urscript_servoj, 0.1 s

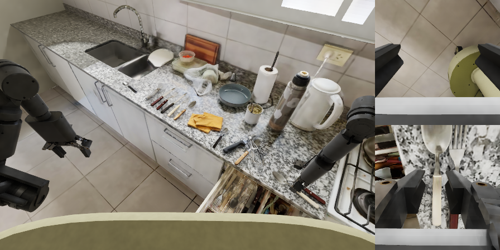R joints -18 38 7 -104 77 85 9, 396 -405 37, 1 0 -100, 68 -73 1, 25. L joints -126 -80 112 -110 -34 138 -40, 466 411 124, -2 -1 -100, 2 -100 1, 78. Torso joints 155. Base. Camera 117 -1 688, 66 1 -75, 1 -100 0
servoj([-0.3187, 0.6581, 0.1159, -1.8140, 1.3427, 1.4818, 0.1540]) # right
rq_move(173) # right
servoj([-2.2031, -1.3897, 1.9543, -1.9280, -0.5901, 2.4161, -0.7005]) # left
rq_move(0) # left
set_torso([0.155])
set_base([0.000, 0.000, 0.0000])

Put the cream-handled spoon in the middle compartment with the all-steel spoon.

servoj([-0.3240, 0.6595, 0.1139, -1.8110, 1.3379, 1.4764, 0.1534]) # right
rq_move(167) # right
set_base([0.000, 0.000, -0.0002])
